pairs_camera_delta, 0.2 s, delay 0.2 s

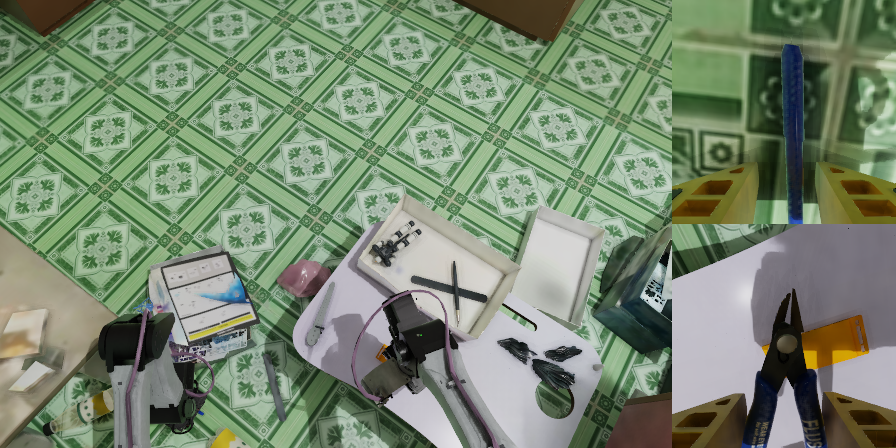R 140 289 951, 0 44 90, -59 -72 35, 39. L -382 473 1222, -17 34 92, 49 -78 38, 29. Camera 1321, 0 -42 -91

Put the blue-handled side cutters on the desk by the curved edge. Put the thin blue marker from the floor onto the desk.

R: position x=+0 y=+0 z=+2 rotation rx=-0.1 ry=+4.3 rz=+9.1 grip=-4 | L: position x=-2 y=-2 z=+4 rotation rx=+0.6 ry=-0.2 rz=-0.2 grip=+1
